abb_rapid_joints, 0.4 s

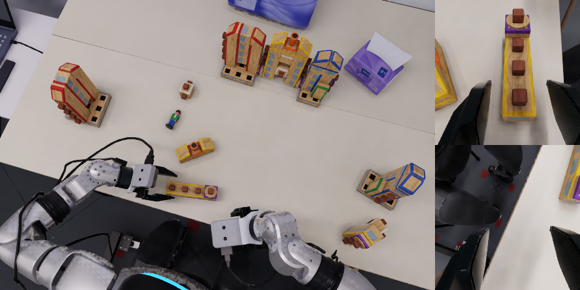R joints -67 -58 61 -41 20 45 67, 185 -44 100, -15 35 -93, 84 54 7, 55. L joints 6 66 -16 -10 -34 -3 -51, 213 138 53, 28 -82 -50, -95 -32 1, 49. Camera 137 -22 857, 26 12 -96, 43 -90 0
T_ROB_R: MoveAbsJ [-66.8,-58.1,61.5,-40.6,19.5,44.7,66.5], vmax, fine, tool0;
T_ROB_R: g_MoveTo 54.6;
T_ROB_L: MoveAbsJ [5.7,66.3,-15.8,-10.2,-34.5,-2.8,-51.3], vmax, fine, tool0;
T_ROB_L: g_MoveTo 48.7;

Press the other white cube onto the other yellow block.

T_ROB_R: MoveAbsJ [-66.9,-49.2,61.0,-35.0,20.7,48.1,64.4], vmax, fine, tool0;
T_ROB_R: g_MoveTo 55.6;
T_ROB_L: MoveAbsJ [5.6,66.6,-13.5,-9.5,-37.0,-2.2,-50.5], vmax, fine, tool0;
T_ROB_L: g_MoveTo 49.1;
